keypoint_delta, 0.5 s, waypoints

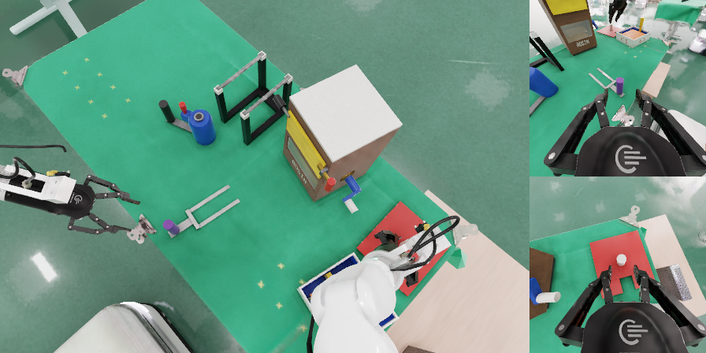R 319 818 120, 50 82 28, 48 0 -88, 48. L -299 774 189, 85 50 -16, -19 1 -98, 60. Camera 895, 0 94 34, 100 0 0

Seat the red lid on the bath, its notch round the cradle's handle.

R525541515497500504501500496 L500500500499500496501500505
